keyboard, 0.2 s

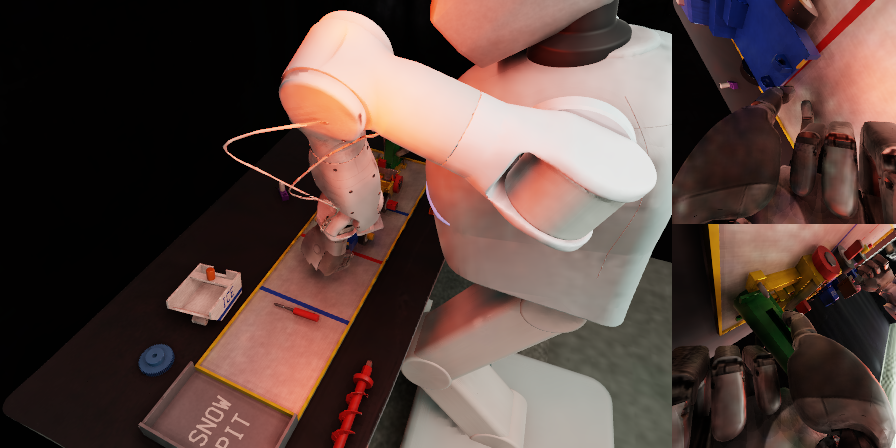R 163 709 1071, -64 65 -42, 56 0 -83, 42, tips -57 -67 199, -54 -121 200, -28 -77 96, -8 -81 90, 9 -89 81. L -18 727 700, 22 77 60, -42 63 -65, 16, tips -50 80 193, -49 105 193, -29 79 95, -10 81 92, 9 87 82. Camera 765, 0 68 73, 100 0 0

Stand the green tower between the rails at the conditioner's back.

R> a1 r1 s2 x42 L> z2
